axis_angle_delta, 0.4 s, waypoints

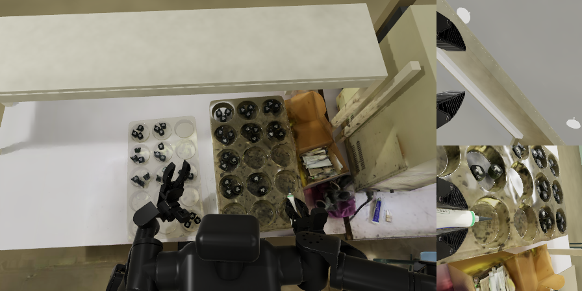R 216 -277 253, 79 13 -60, 6 -99 -14, 25. L 368 162 334, 62 -33 71, 31 -73 -61, 55. Camera 35 26 1406, 35 -2 -94, -5 -100 0

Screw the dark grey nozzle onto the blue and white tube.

right position: 0.0 0.1 -0.5; rotation: -0.42 0.86 0.29 0.1; gripper: 4.6
left position: 0.0 0.0 0.0; gripper: 5.5
